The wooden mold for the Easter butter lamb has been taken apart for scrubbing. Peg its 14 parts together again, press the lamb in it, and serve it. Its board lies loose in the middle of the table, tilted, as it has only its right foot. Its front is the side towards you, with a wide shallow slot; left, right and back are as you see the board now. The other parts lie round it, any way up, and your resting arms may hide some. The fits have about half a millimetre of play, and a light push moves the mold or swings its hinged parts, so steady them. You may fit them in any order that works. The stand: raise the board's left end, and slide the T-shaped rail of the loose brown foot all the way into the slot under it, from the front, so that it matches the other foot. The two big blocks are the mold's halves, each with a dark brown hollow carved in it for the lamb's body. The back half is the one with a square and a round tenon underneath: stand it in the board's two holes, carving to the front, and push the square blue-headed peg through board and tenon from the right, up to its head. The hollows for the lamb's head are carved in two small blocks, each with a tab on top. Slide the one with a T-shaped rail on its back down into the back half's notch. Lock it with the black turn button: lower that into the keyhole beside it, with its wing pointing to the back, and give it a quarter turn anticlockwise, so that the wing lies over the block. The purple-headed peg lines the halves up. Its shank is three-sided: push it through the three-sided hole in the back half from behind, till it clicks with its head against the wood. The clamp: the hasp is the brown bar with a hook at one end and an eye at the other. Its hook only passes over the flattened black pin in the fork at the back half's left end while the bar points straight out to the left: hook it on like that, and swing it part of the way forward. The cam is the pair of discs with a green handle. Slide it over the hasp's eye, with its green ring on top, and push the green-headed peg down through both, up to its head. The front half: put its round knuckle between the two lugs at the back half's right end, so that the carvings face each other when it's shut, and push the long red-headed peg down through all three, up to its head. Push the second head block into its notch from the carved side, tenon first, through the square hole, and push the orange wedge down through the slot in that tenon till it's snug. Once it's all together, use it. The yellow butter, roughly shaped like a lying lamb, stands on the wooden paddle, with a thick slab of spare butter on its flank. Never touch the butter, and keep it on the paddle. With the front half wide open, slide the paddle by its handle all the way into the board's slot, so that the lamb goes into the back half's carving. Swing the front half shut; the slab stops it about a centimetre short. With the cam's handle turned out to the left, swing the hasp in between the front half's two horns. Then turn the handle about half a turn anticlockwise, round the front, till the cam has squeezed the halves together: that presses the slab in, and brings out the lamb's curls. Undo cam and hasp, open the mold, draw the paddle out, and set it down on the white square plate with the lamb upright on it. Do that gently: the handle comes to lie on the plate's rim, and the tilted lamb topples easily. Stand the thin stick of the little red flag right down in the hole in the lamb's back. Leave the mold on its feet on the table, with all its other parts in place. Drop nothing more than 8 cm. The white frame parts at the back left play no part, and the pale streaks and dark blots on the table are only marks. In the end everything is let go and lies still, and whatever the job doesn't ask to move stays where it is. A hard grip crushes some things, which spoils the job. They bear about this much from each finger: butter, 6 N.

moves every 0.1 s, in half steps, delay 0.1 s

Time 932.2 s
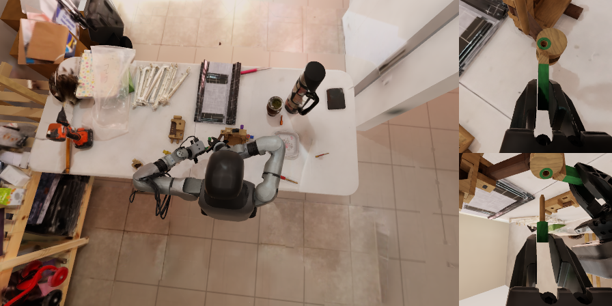C578 R475722318450562560423500436013e542678298 L468744310560572535542509410011e417681265

L502504496
L499504496
L499504496
L500502497
L500502497
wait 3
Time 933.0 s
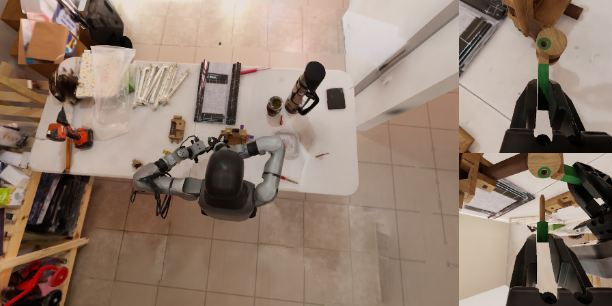C578 R475722318450562560423500436013e542678298 L468744310560572534542508410011e417682265

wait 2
L507500502
L513500507
L518500509500500503490
L518502509
L510504502
hold
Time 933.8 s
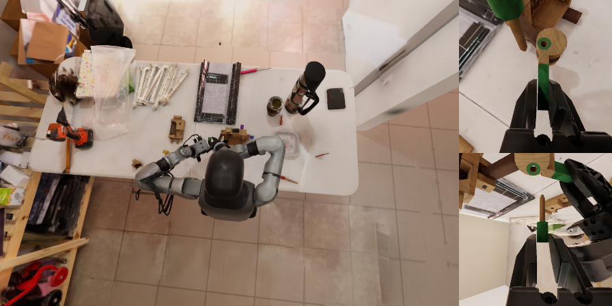C578 R475722318450562560423500436013e542678298 L472744312560573533540508409011e417686266

hold
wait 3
L504502502
L504502502
hold
hold
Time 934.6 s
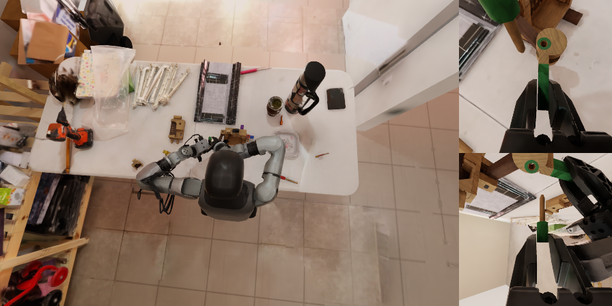C578 R476721319450562561423501436013e543678298 L473744312559573534541509409011e417688266

hold
R511504494500496503490 L502500499501500502490
R521506488502492506490 L504502499
R529510485508490507490 L506502498503500503490
R530510483508488507490 L506502498
R530508483508488507490 L503502497
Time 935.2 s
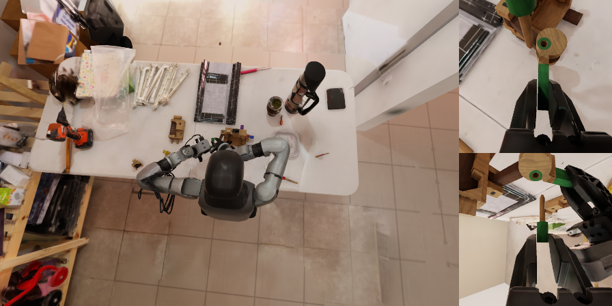C578 R479723318447560560425499434013e547679296 L473744312559573534541510409011e417688266

R530508483508488507490
R516506485505492503490
R505502491504496502490
R499502493
R501502494
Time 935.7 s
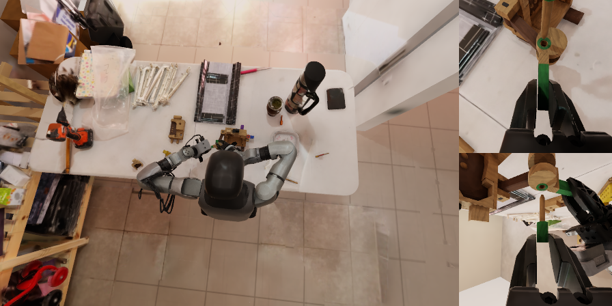C578 R484724315441555559429499430013e554681293 L473745312558574535541511409011e417689266

R502504496
R502504496
R502502496
hold
hold
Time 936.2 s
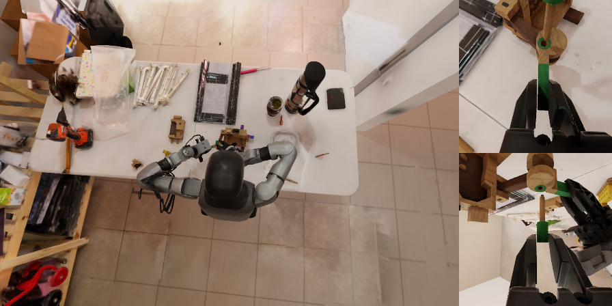C578 R484724315441555559429499430013e555681293 L473745312558574535541511409011e417689266

hold
hold
R498504504495500494490 L502502496493500495490
R496506508490500488490 L504502492488500489490
R496506508490500488490 L503502495488500489490
R497502505495502494490 L502502496492500493490
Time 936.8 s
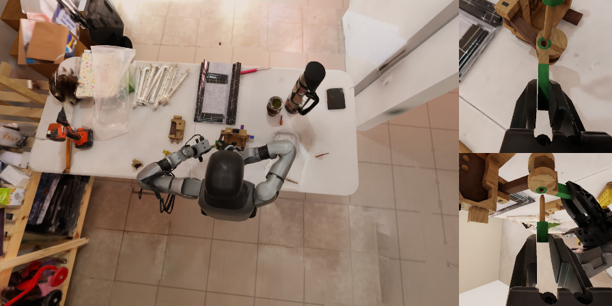C578 R484724315443559558429501430013e553680294 L474745312559573534541508409011e417689266

hold
R500496503
R501496504
R500496503
R498496501
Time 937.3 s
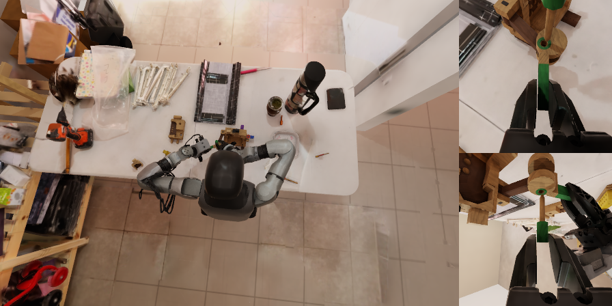C578 R484725315444561557429501430013e552679294 L474745312561573532541506409011e417689266

R498498501
hold
hold
hold
R500502497
R501504494503500500490
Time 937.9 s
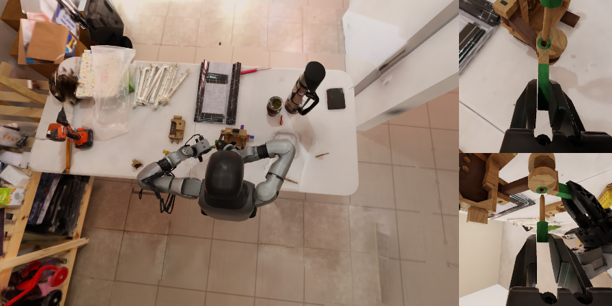C578 R484725315445561557429501430013e552679294 L474745311561573532541505409011e417689266

R501504494
R499502496
R500504497
R500504497
R500502497
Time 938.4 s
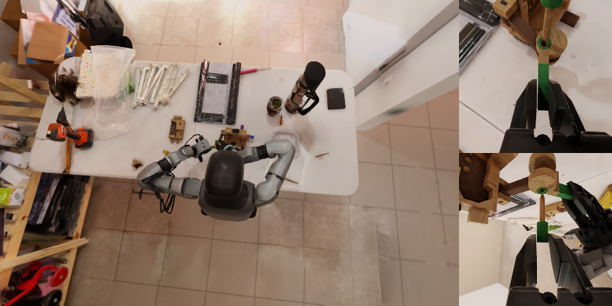C578 R484725315445560558428502430013e552679294 L474745311561573532541505409011e417689266

hold
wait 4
R500500500
R500504500
R500506500
R500506500
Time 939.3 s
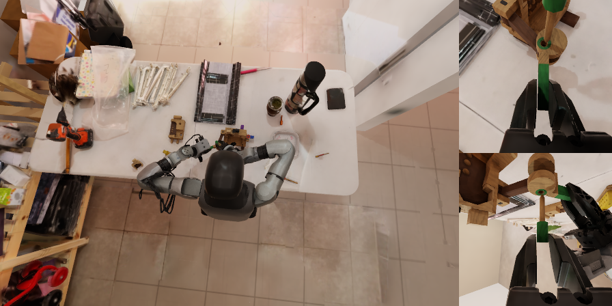C578 R484725315445560558429501430013e552680294 L474745311561573532541505409011e417689266

R500506503
R500508503
R498508504
R498508504
R499508506
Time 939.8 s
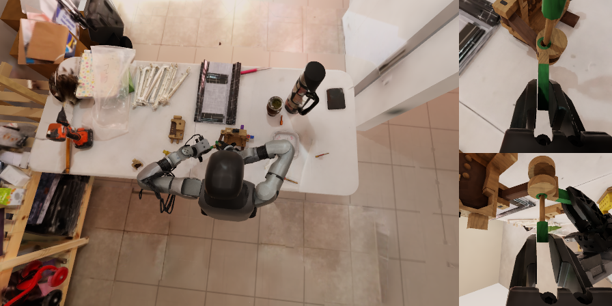C578 R484727315445560558428501430013e552681294 L474745311561573532541505409011e417689266

R501508504
R500508503
R498510501
R501510502
R501510502
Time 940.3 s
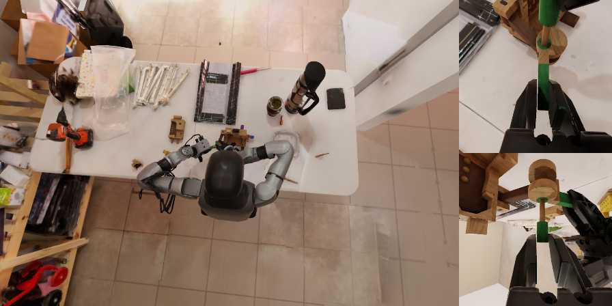C578 R484728315445560558428501430013e552682294 L474745311561573532541505409011e417689266

R501508502
R501508502
R501508502
R500510500
R500510500
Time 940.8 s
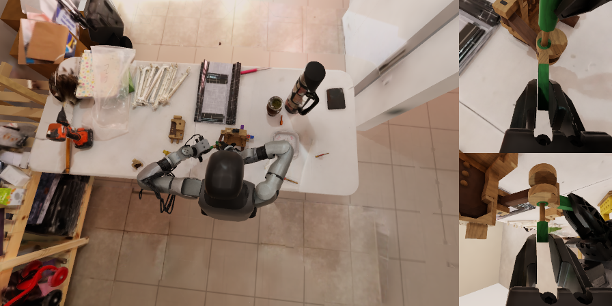C578 R484730316444560558428501430013e552683294 L474745311561573532541505409011e417689266

R500510500
R501510502
R501512502
R500514500
R500516500
